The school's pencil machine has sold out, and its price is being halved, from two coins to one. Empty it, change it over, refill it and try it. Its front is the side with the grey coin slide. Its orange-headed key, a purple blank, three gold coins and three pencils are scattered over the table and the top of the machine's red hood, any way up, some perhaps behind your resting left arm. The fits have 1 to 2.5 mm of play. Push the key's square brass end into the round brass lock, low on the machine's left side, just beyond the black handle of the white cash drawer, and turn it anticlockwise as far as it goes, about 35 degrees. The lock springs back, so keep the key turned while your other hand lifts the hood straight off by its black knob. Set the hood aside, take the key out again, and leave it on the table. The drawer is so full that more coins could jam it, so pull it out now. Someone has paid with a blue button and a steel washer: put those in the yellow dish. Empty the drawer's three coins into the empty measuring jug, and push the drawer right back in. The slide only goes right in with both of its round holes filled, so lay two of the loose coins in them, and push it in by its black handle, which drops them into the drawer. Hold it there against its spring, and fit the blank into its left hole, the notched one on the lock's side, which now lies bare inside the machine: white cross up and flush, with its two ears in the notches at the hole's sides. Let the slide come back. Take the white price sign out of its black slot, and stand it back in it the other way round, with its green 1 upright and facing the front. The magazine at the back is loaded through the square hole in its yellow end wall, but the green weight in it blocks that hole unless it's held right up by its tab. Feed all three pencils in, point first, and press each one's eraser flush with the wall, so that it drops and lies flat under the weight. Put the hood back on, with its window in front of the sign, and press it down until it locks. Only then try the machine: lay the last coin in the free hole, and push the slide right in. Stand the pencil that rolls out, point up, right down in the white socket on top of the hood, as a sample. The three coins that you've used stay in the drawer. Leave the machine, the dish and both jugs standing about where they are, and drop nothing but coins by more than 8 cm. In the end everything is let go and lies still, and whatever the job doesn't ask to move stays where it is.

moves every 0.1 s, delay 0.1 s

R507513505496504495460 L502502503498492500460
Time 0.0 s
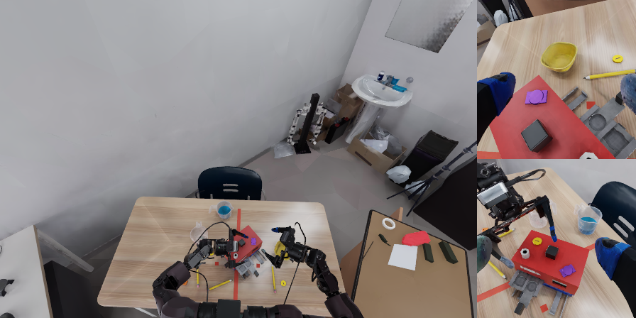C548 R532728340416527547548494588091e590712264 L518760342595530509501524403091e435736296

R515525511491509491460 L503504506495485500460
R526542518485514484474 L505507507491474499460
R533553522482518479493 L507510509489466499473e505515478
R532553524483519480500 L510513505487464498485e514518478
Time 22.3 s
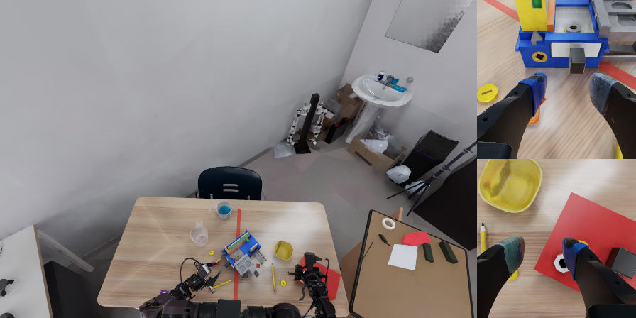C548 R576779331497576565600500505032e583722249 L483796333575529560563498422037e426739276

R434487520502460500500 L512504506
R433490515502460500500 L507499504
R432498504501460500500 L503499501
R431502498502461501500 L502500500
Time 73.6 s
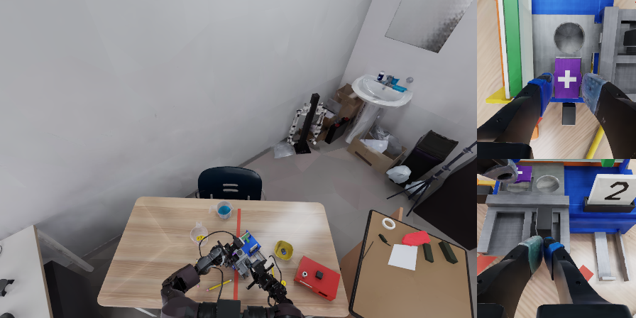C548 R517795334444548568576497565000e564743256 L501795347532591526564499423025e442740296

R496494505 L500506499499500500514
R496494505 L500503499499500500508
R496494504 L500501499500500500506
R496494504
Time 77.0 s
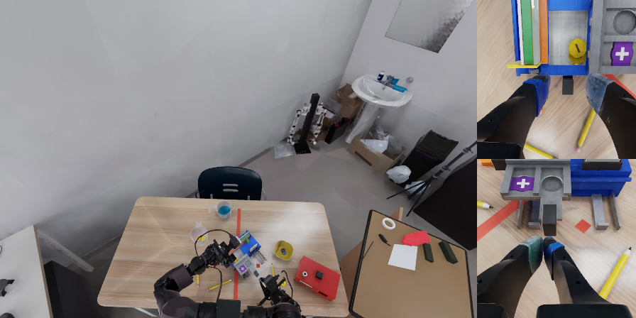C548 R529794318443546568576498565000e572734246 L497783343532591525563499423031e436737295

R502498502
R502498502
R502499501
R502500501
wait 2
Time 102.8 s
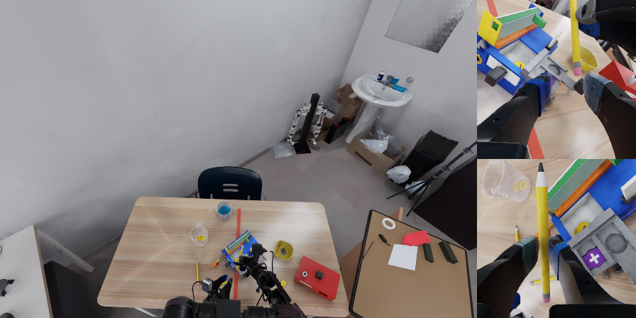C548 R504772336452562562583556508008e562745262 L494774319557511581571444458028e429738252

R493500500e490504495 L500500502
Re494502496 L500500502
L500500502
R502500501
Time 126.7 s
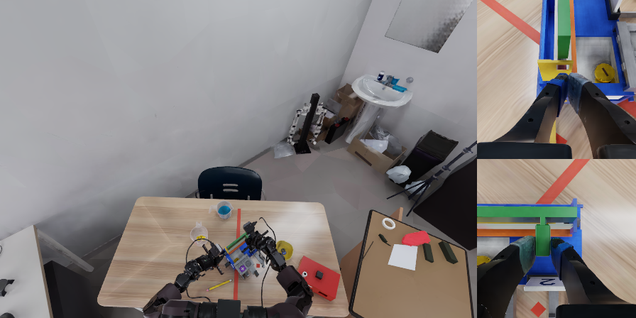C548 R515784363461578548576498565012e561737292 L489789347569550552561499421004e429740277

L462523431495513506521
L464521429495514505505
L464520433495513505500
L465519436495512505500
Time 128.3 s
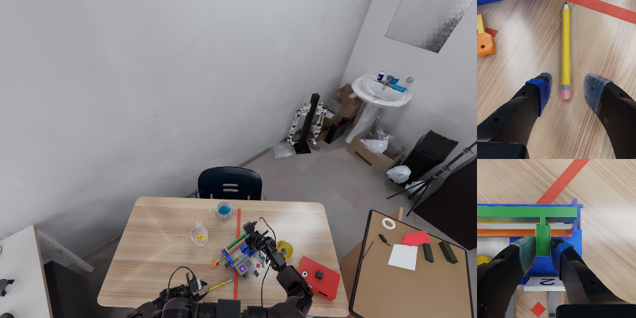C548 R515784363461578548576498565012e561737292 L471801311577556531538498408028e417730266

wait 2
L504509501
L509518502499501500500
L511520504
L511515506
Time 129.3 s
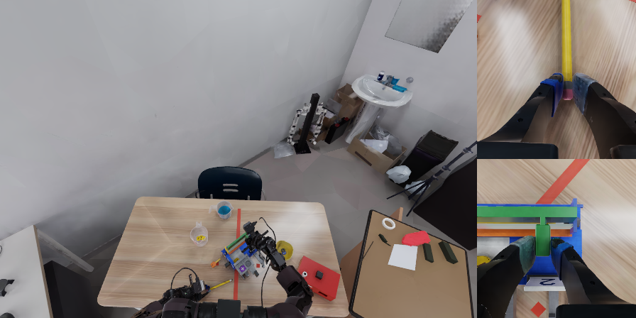C548 R515784363461578548576498565012e561737292 L473809311576558529538498407008e422735268

L501500501500500500493
L501500501500500500493
L502499501
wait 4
L497487503500498500493
L494473505500496500493
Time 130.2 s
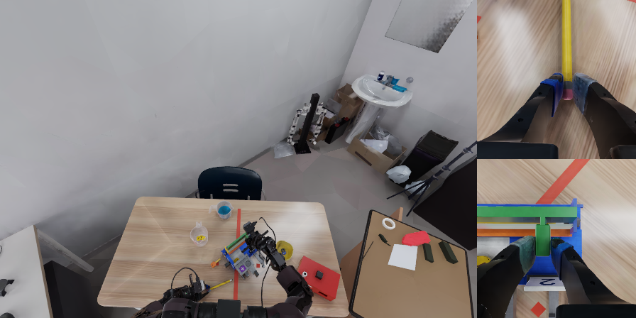C548 R515784363461578548576498565012e561737292 L473808312576558530538498407008e421734267

L483458518500489500493
L474452529500482502493
L473461537501481502493
L477475535500485501493
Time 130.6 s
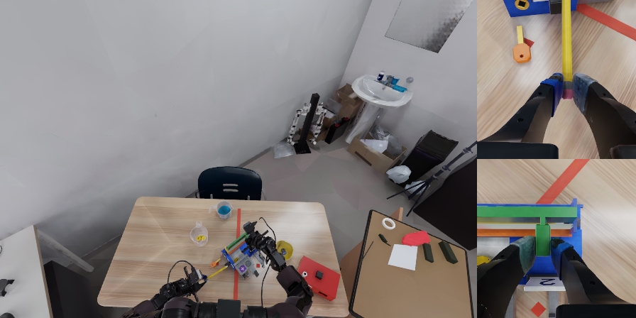C548 R515784363461578548576498565012e561737292 L468792322570557543554498416008e415727265

L495490527500491501493
L512495522501497500493
L513497512
L506496507
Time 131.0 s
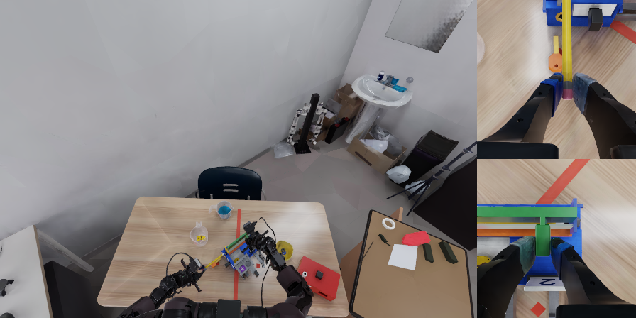C548 R515784363461578548576498565012e561737292 L467789331564559550563498422008e414726266

hold
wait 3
L502500502
L505500503
L506500504
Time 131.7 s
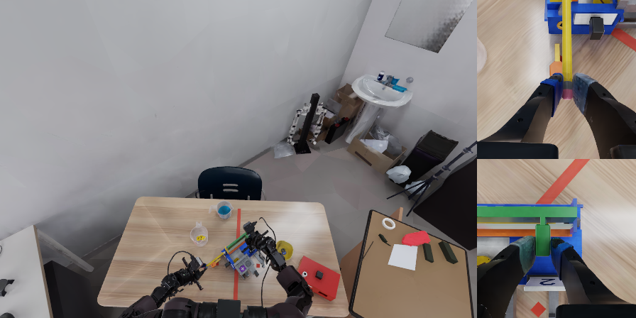C548 R515784363461578548576498565012e561737292 L468788333564558551563498423008e415727267

L507500504
L507500504
L506500504
L506500505
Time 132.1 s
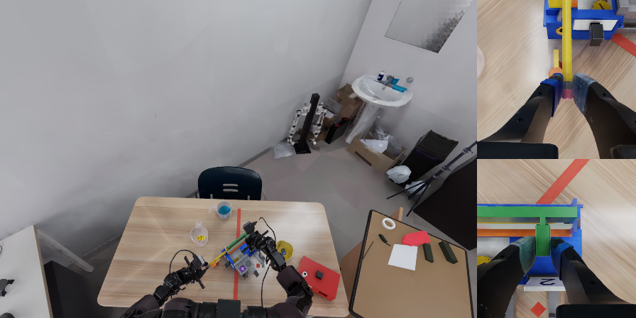C548 R515784363461578548576498565012e561737292 L470788334564558551563498423008e416729267

L506500505
L506500504
L504500503
L502500502
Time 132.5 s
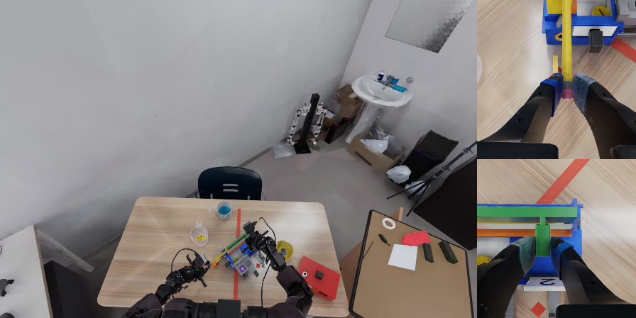C548 R515784363461578548576498565012e561737292 L472788336564558551563498422008e417730268

hold
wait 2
L508500507
L516500513
L523499519
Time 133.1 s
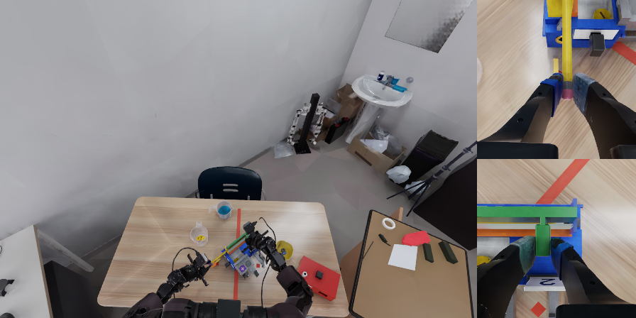C548 R515784363461578548576498565012e561737292 L474788337564558551563498423008e419731269

L525499521
L526498522
L526497522
L524498520
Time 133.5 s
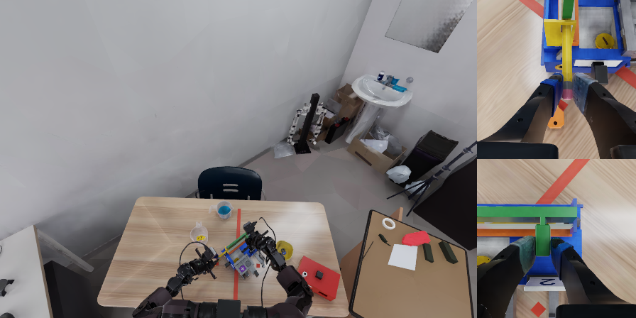C548 R515784363461578548576498565012e561737292 L483789344564558551563498423008e424737274

L522498517
L513499510501500499514
L506499504501500499510
L501500501500500499507
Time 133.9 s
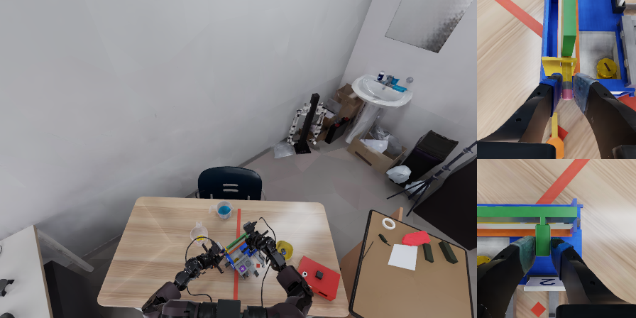C548 R515784363461578548576498565012e561737292 L489788350564557551563498423013e429740279

hold
hold
hold
L492502493501500499500
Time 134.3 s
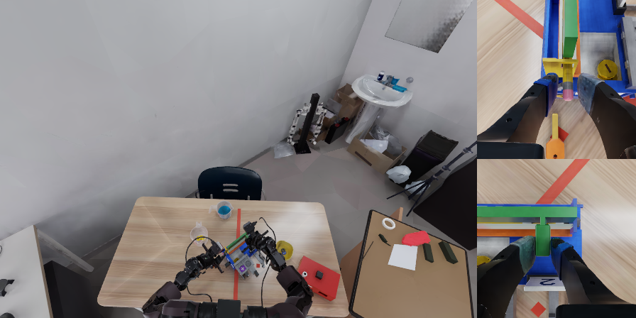C548 R515784363461578548576498565012e561737292 L489788350564557551564498423017e429740279

L483505487502500498500
L478509484501500499500
L479510484501499499500
L486505492500499500483
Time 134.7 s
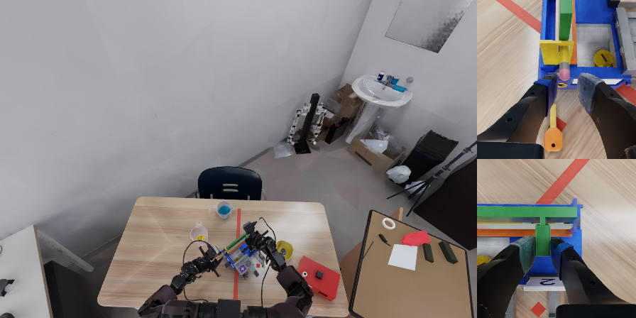C548 R515784363461578548576498565012e561737292 L486789346567552552563498422017e427739276

L492503496499499501483
L497499500500499501494
L497499501
L503500504
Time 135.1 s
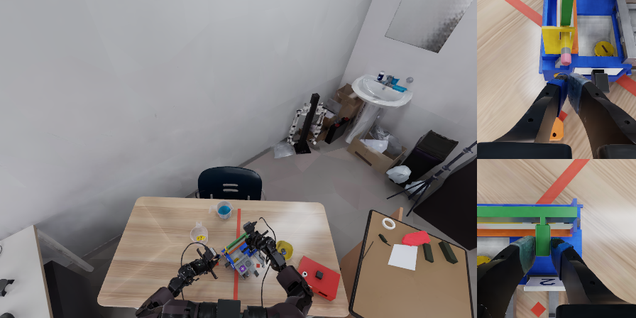C548 R515784363461578548576498565012e561737292 L484789345567552553563498422000e426738275

L508501508500500500500
L513501511
L513501513
L513502510
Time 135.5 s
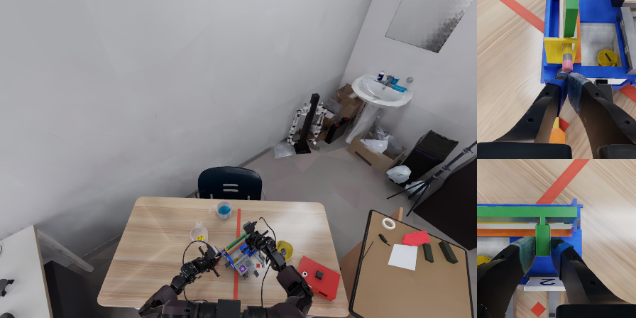C548 R515784363461578548576498565012e561737292 L486790348567552553563498423000e428740276

L511501510
L509501508
L508500508
L505500505
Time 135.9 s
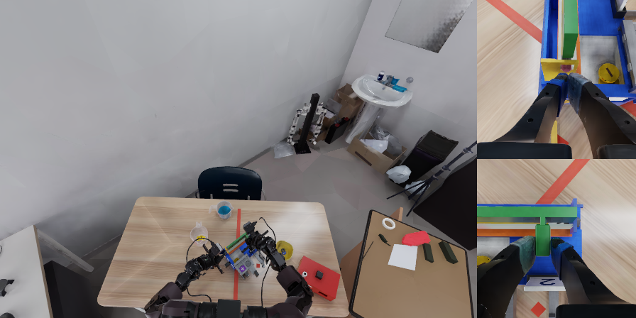C548 R515784363461578548576498565012e561737292 L490790351567552553563498423000e431741279

L503499503
L502498502
L503498502
L503498502
L503497502
L503497502
L502497502
R499508499 L493496494
R498516498 L484494486502500498500
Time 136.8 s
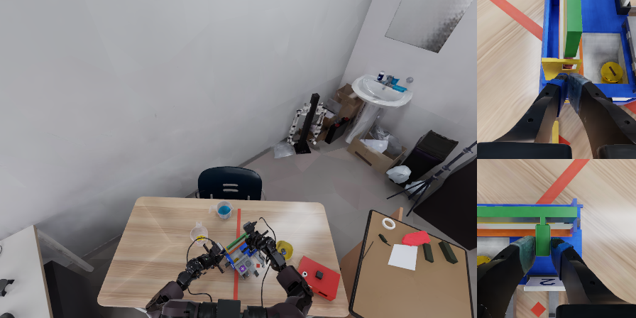C548 R515784363460578548576498565012e561737292 L491791351566553552563498422000e431741279

R499513499500500499519 L481482471510499488540
R499506499499500499519 L477475460517499481540
R500502499499500500515 L479476454517500480540
L481479456514500482540
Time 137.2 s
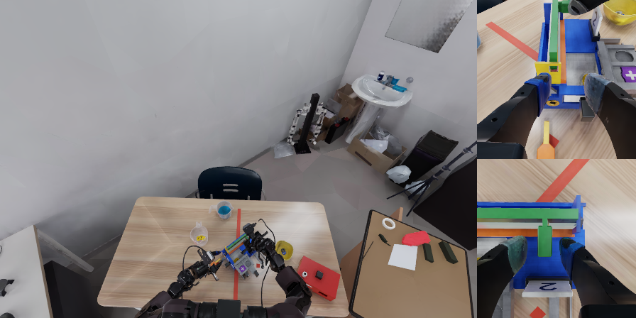C548 R514787363460578549576498565029e560738292 L486779341576525560562499422036e425738271

R506488496 L486485468510499486538
R511474493499502500500 L490492477506499491524
R534478486501512500500 L494498489503499497508
R556491478501522500500 L496501496
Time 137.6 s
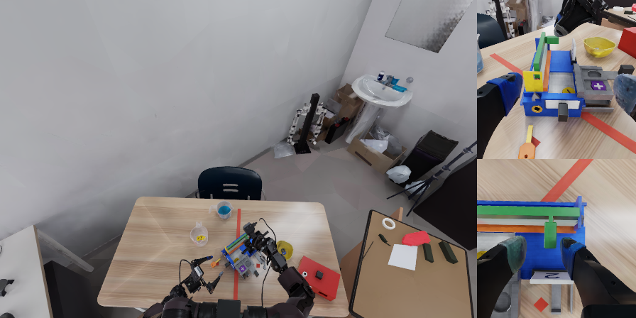C548 R516781361460577550577498564030e564737289 L482772330579501562562497421079e423736264

R570505467499526499521 L496502499
R571506466499526499521 L496502499
R571505466500526500511 L496502500
R572505466500527499500 L496502500
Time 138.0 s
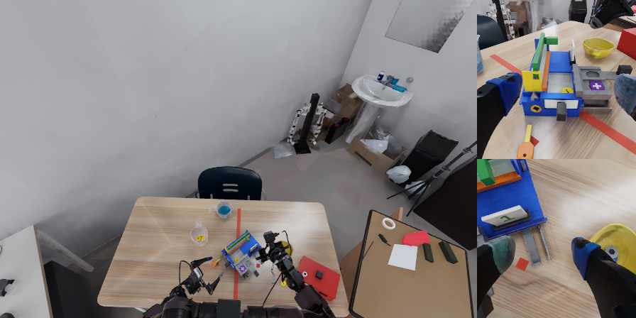C548 R541781350479577561594498534049e576733273 L481772329578501562562497422080e423736263

R572505465499527498500 L498501500
R571505465499526499500
R571505465499527499500
R572506463499527499500
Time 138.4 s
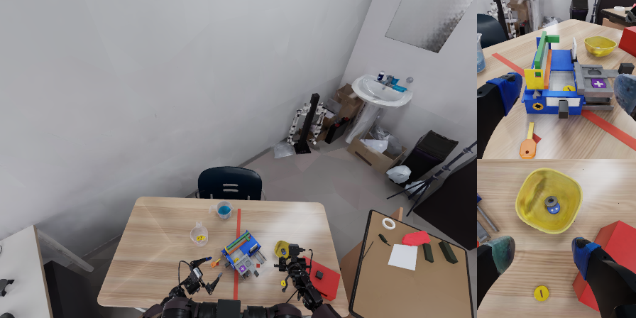C548 R567782338503576565600499497050e584724258 L481772329578502562562498422080e423735263

R568506465499525499500
R568506466498525499500
R553504473499520499500e492501479
R539503480499515499500e490507483
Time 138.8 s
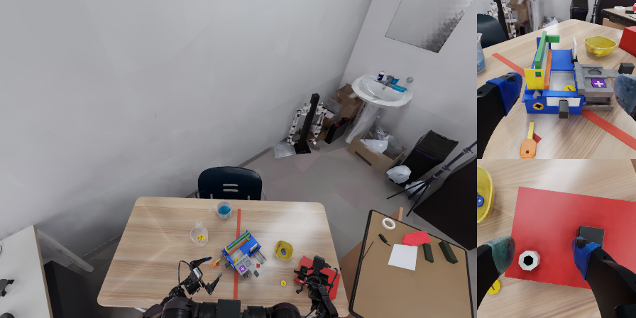C548 R592783326524575561594499465050e585717248 L481772329578502562562498422080e423735263

R519503488499508500500
R509501495500503500500
R502501498
R502502498
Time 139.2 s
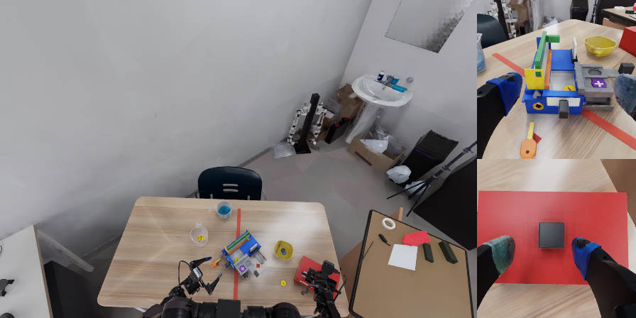C548 R598783322530575559590499456050e583719245 L481772329578502562562498422080e423735263

R502501498
R502501498
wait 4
R502509502
R504518505
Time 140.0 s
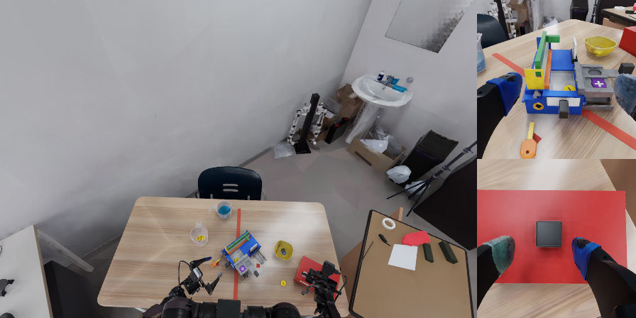C548 R599784322530576558590498456050e582720245 L481772329578502562562498422080e423735263

R503522506
R502520506
R501511505500499500460
R499504503500499500460
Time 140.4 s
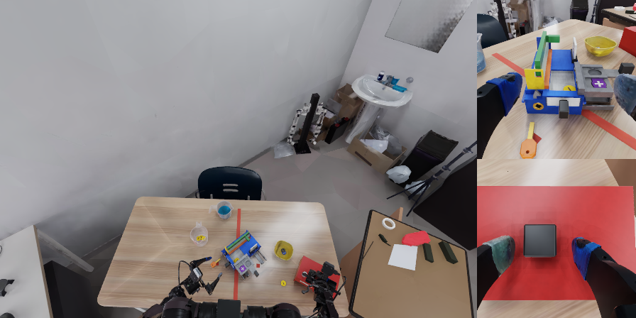C548 R601791323531576558589498455043e581724248 L481772329578502562562498422080e423735263

R499500502500499500464
R499500501500500500473
R499500501500500499473
R499500501500499499473
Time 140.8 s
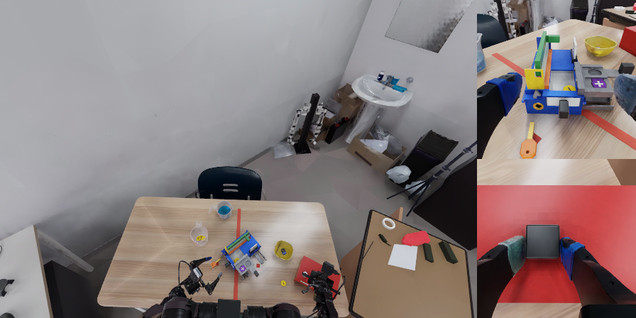C548 R601792324530576558590498455028e581724248 L481772329578502562562498422080e423735263

hold
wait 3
R498486503
R496472505500498500490
R486457522502490500490
